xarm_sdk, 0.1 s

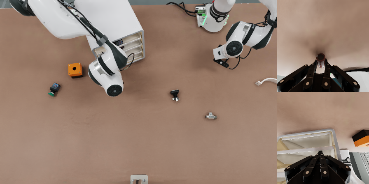R 321 -160 102, -78 -20 -60, 25 -97 0, 0. L 224 589 17, -46 34 -82, -59 -81 0, 30. Camera 865 30 1038, -34 -2 -94, 0 100 -2
right.set_servo_cartesian([321.3, -160.1, 102.0, 179.9, 53.3, 14.4])
right.set_gripper_position(1)
left.set_servo_cartesian([223.9, 588.8, 17.1, -179.7, 34.8, -35.9])
left.set_gripper_position(289)

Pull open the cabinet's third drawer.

right.set_servo_cartesian([324.6, -156.5, 102.2, 179.7, 53.0, 13.9])
right.set_gripper_position(0)
left.set_servo_cartesian([223.7, 588.7, 17.1, -179.7, 34.8, -35.9])
left.set_gripper_position(4)
